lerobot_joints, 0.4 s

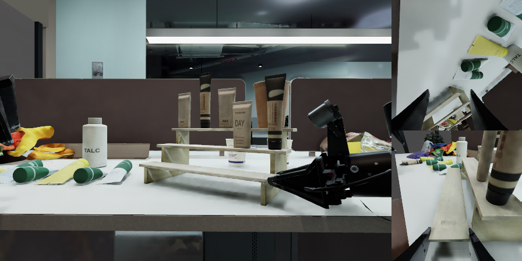R joints 8 120 18 89 -49 -10, 317 -134 39, 54 83 -17, 84 -55 -1, 49. L joints 2 65 45 -33 10 -113, 304 288 116, 56 -15 -81, 78 44 46, 49. Camera -38 -5 116, 100 2 0, 2 -100 0
{"right_j1.pos": 8.2, "right_j2.pos": 119.7, "right_j3.pos": 18.0, "right_j4.pos": 89.3, "right_j5.pos": -49.4, "right_j6.pos": -10.5, "right_grip.pos": 56, "left_j1.pos": 2.5, "left_j2.pos": 64.9, "left_j3.pos": 44.7, "left_j4.pos": -33.4, "left_j5.pos": 10.0, "left_j6.pos": -113.2, "left_grip.pos": 56}

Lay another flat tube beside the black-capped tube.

{"right_j1.pos": 8.2, "right_j2.pos": 119.7, "right_j3.pos": 18.0, "right_j4.pos": 89.3, "right_j5.pos": -49.4, "right_j6.pos": -10.5, "right_grip.pos": 47, "left_j1.pos": -8.3, "left_j2.pos": 60.3, "left_j3.pos": 43.5, "left_j4.pos": -30.8, "left_j5.pos": 5.5, "left_j6.pos": -102.8, "left_grip.pos": 57}
